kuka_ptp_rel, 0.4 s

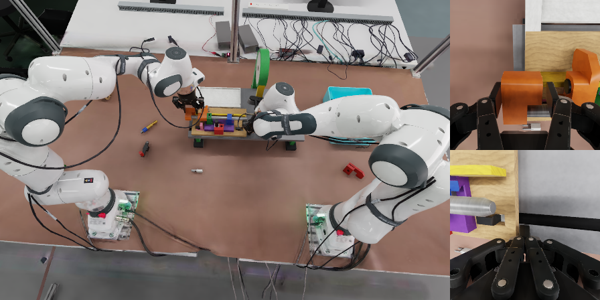R joints 52 7 -6 -135 23 152 26, 368 -112 145, -1 26 -97, 4 -97 -26, 1. L joints 11 10 -50 -123 8 130 -46, 437 175 202, 0 -2 -100, 4 -100 2, 52. Camera -163 -22 1113, 41 2 -91, 7 -100 1

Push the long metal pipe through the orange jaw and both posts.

R: GRIP(0.2)
L: PTP_REL {A1 -0.40, A2 0.45, A3 0.09, A4 0.45, A5 0.37, A6 -0.15, A7 -0.44}
L: GRIP(51.8)
